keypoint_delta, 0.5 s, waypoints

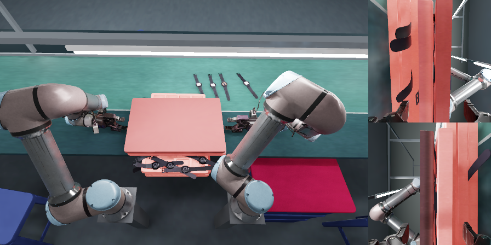R 239 947 576, -100 1 0, 1 100 0, 80. L -307 948 575, 99 0 -12, 0 -100 0, 80. Camera 1056, 1 85 53, 100 -1 0

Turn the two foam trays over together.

R456501498499507499500497499 L544504495499503498499494498
